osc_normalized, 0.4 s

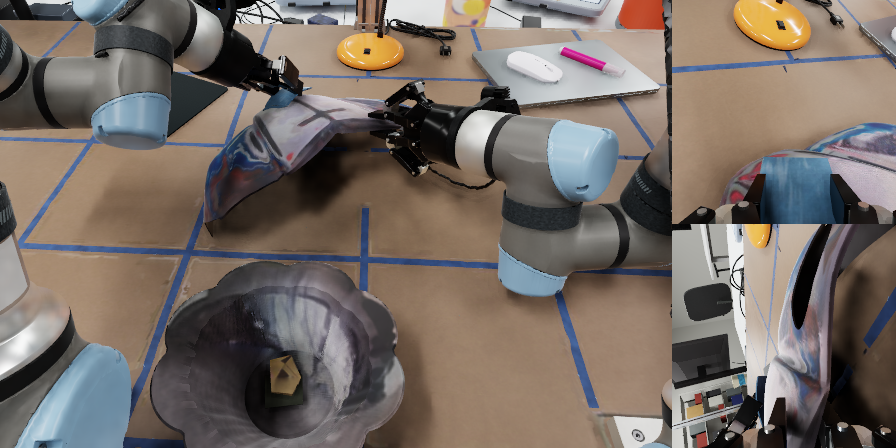R 507 -14 86, 67 66 -34, -33 -15 -93, 22. L 586 134 92, 54 -50 -68, -40 -86 32, 44. Camera -68 11 481, 68 5 -73, 6 -100 -1

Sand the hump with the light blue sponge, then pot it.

[0.000, 0.000, 0.000, 0.000, 0.000, 0.000, 0.99, -0.060, -0.048, 0.029, 0.041, -0.058, 0.007, 0.90]
